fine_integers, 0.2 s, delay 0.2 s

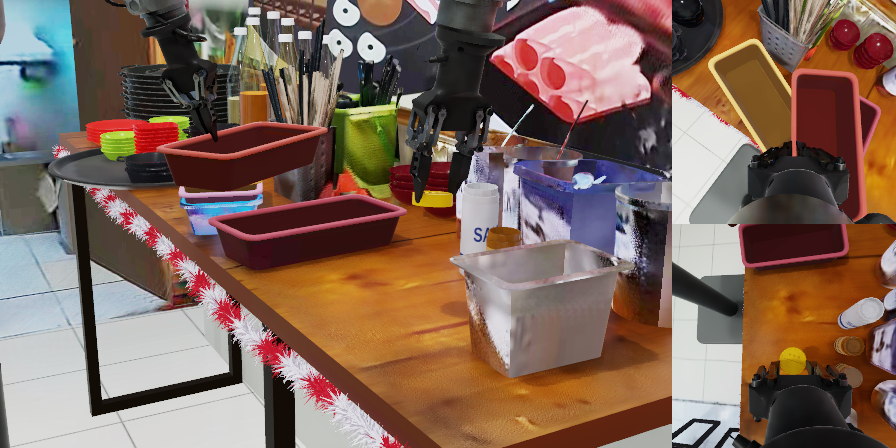R 520 -297 154, -10 14 -99, 100 3 -9, 46. L 407 152 160, 32 -2 -95, 55 -81 21, 9. Camera -29 -1101 392, 44 85 -27, 89 -46 0
52014,-29749,15437,-20821,-21207,-483,4594,40700,15239,16032,28416,9166,4621,894

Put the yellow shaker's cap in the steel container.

54559,-41836,15014,-21543,-20601,218,3322,48414,8614,14388,29192,2965,4146,0
